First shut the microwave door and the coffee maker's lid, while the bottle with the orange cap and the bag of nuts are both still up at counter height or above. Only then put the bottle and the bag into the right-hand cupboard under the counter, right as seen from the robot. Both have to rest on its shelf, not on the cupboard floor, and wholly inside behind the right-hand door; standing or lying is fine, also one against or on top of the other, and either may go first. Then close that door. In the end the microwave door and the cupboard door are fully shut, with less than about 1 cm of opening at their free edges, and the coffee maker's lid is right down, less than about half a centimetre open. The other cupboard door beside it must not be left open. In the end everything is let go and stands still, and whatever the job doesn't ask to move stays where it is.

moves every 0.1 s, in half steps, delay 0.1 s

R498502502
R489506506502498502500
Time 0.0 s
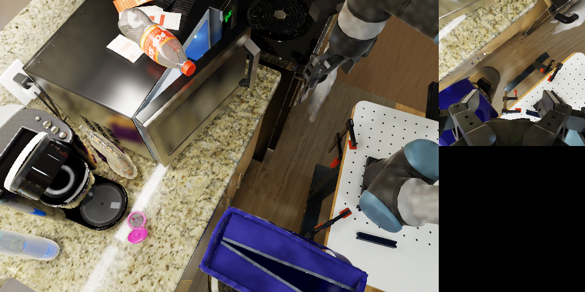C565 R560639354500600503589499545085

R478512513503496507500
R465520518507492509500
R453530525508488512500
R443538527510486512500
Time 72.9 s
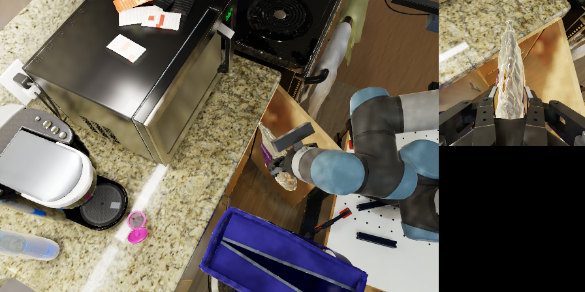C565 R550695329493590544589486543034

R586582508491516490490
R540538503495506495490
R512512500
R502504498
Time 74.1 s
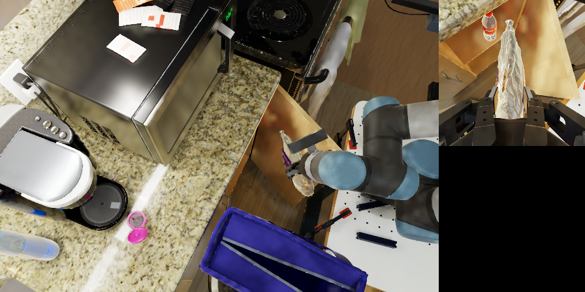C565 R558707331499591540591484538034

R461572518
R458590521
R462602522
R468614523498502498490
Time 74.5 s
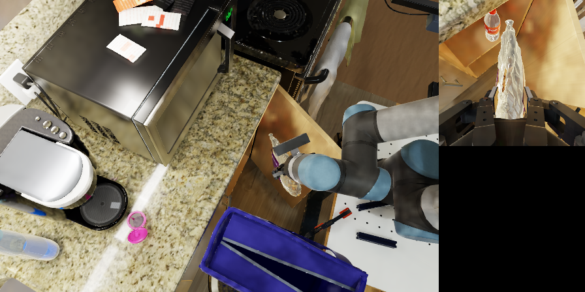C565 R551721334500591541591483538034

R476622522
R486628522
R499628518
R512624516498502498490
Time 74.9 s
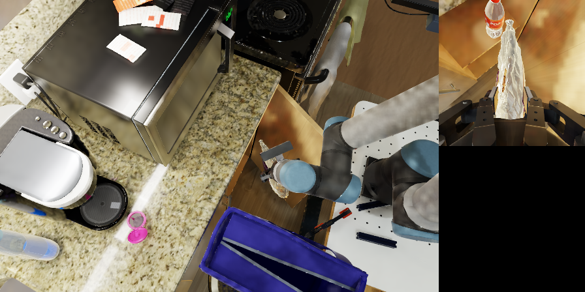C565 R547743338501592540591483537034

R522616512
R529606509
R534594506
R534580504500502498490
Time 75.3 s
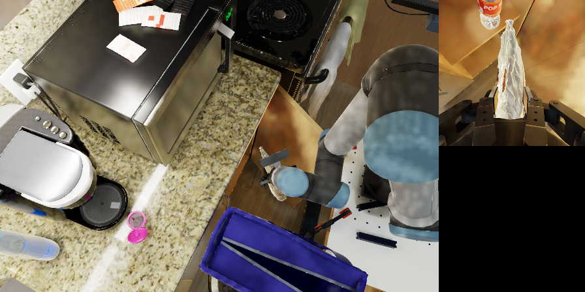C565 R551763340502592539592483536034

R532564501
R527546498
R520528499
R510512500
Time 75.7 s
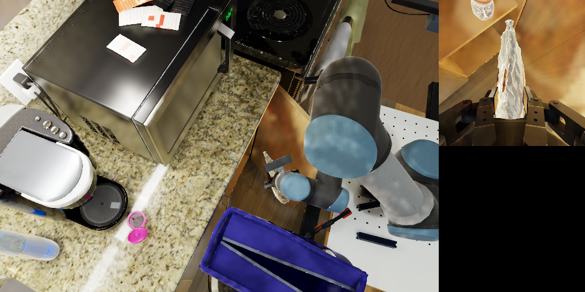C565 R556772340503592540592482535034

R506504501
hold
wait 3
R483506507500498502490
R435520528502492511490
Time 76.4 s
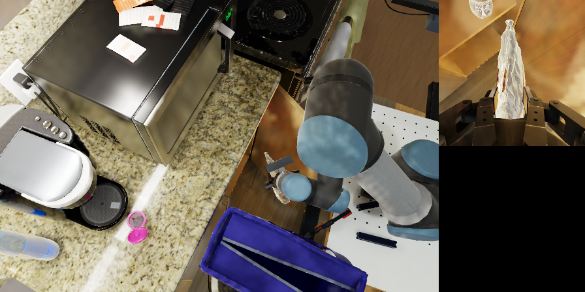C565 R556772340503592540592482536034

R371536560506482523490
R319550592514472535490
R298556617522466540490
R304558628530464541490
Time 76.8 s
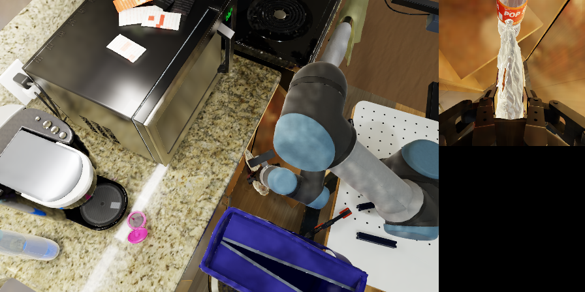C565 R529780354480587545588495548034

R333552626536466538490
R370544614539472535490
R410532590534478526490
R448520558524486516490
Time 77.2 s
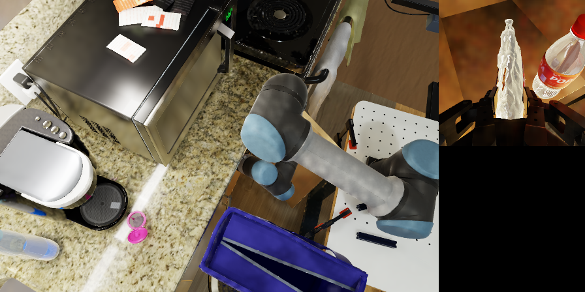C565 R503788375454569556577501563034

R477508527511494506490
R493500507
R496498501
R496496501
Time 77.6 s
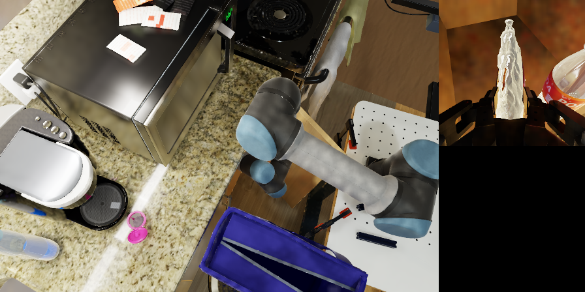C565 R501790378451565558576499565034

R496496501
R496496501
R496496501
R498498502
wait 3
R498512502
R496524501
R496528501
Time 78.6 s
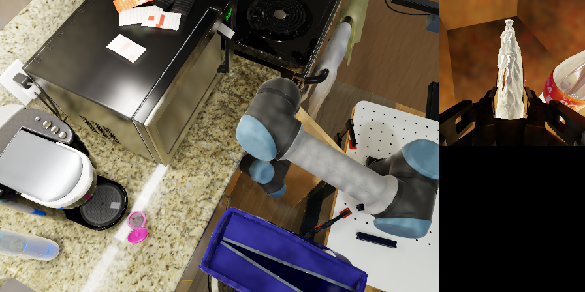C565 R500791379450564558576500565034

R500524500
R502522498
R502516498500500500521
R502510498500500500521
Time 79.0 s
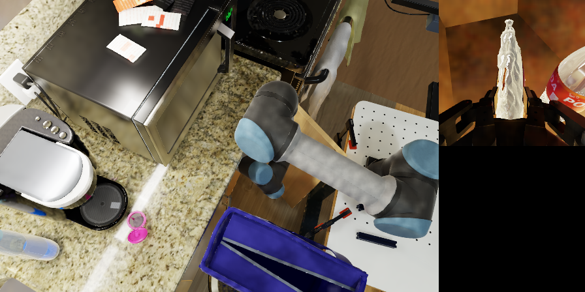C565 R500794379450564558576500565034

R502504498500500500521
R502504498500500500517
R502504498500500500505
R502504498
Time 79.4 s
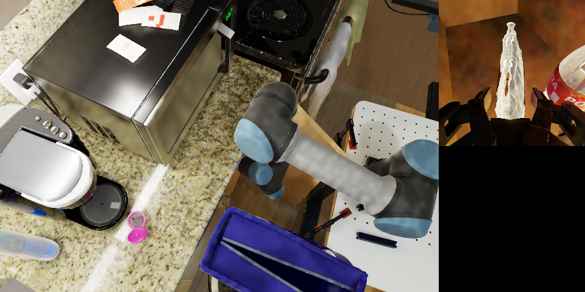C565 R500794379450564558576500565055

hold
hold
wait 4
R510490491
R519480481498502500500
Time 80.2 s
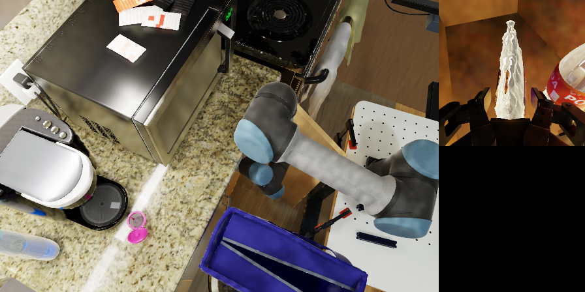C565 R500795378450564558576500565055

R534466467498504498500
R541458460
R549448451498506498500
R551444448498506500500
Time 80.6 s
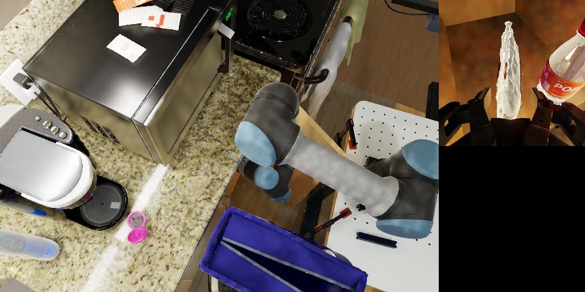C565 R507788372452565559577500564055

R532462465
R514482486
hold
hold
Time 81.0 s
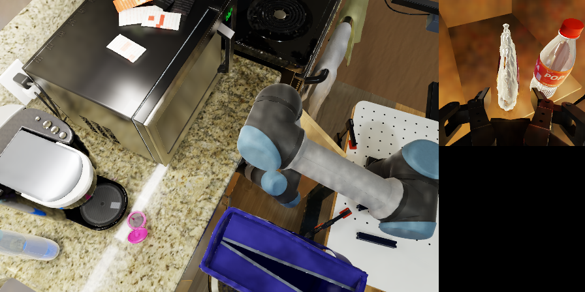C565 R511784367453565559579500562055

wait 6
R504500499498502498500
R515502494495504493500
R531502487490510484500
R550502480487516478500
R567500473486522471500
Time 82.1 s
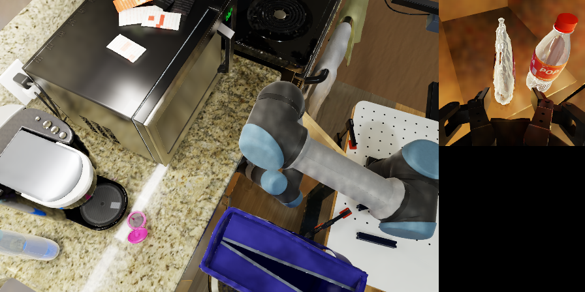C565 R516784366462572558582497558055

R586496468487524467500
R601488464488524464500
R611480464490524462500
R615474464494524463500
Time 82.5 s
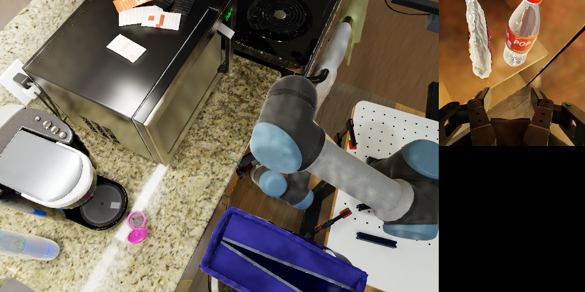C565 R533783360488582556587482546055

R611472466498522465500
R600472470501516472500
R581476477502512478500
R551482486502506486500
